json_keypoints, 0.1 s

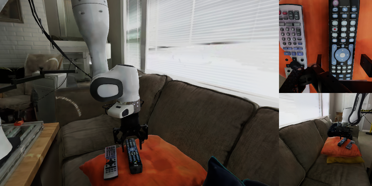R 459 60 228, 5 -5 -100, 100 -6 5, 70. Camera 358 -466 622, 23 93 -27, 97 -24 2
{"arm": {"points": [453.6, 66.5, 347.2, 414.5, 62.8, 225.2, 504.4, 57.7, 229.9]}}

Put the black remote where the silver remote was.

{"arm": {"points": [458.0, 65.7, 327.7, 418.7, 61.8, 205.6, 509.4, 56.8, 210.4]}}
